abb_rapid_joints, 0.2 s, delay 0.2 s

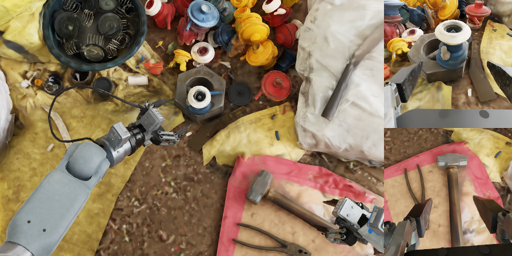R joints -26 12 -62 106 31 -7 -19, 262 -230 175, 16 50 -85, 95 -30 0, 59. L joints 74 -64 -15 -75 -11 -7 25, 443 157 112, 69 -54 -48, -62 -79 0, 87. Camera 115 43 1222, 26 6 -96, 23 -97 0
T_ROB_R: MoveAbsJ [-25.7,12.4,-62.1,106.4,30.6,-7.3,-19.2], vmax, fine, tool0;
T_ROB_R: g_MoveTo 59.3;
T_ROB_L: MoveAbsJ [73.6,-64.1,-15.0,-74.8,-10.9,-6.8,25.3], vmax, fine, tool0;
T_ROB_L: g_MoveTo 87.4;

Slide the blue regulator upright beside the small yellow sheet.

T_ROB_R: MoveAbsJ [-25.4,10.6,-61.9,107.3,30.5,-6.6,-20.0], vmax, fine, tool0;
T_ROB_R: g_MoveTo 59.6;
T_ROB_L: MoveAbsJ [73.5,-64.1,-14.9,-74.6,-10.9,-6.8,25.3], vmax, fine, tool0;
T_ROB_L: g_MoveTo 87.6;
